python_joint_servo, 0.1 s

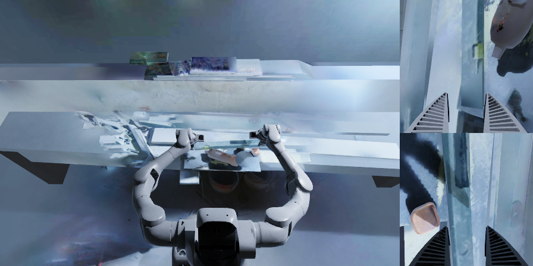R joints 0 -46 -51 -78 -31 -23 69, 685 -340 108, 39 -5 -92, 92 0 39, 67. L joints -3 31 62 -87 27 49 -67, 659 117 100, 37 -9 -92, -93 -6 -37, 67. Camera -145 35 1451, 55 2 -83, 1 -100 -2
right.servo_j([-0.005, -0.795, -0.897, -1.360, -0.538, -0.402, 1.208])
right.gripper.move(0.067)
left.servo_j([-0.052, 0.541, 1.089, -1.526, 0.463, 0.856, -1.171])
left.gripper.move(0.067)

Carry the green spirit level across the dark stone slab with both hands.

right.servo_j([0.105, -0.697, -1.002, -1.243, -0.516, -0.400, 1.268])
right.gripper.move(0.077)
left.servo_j([-0.121, 0.465, 1.096, -1.366, 0.415, 0.789, -1.227])
left.gripper.move(0.077)
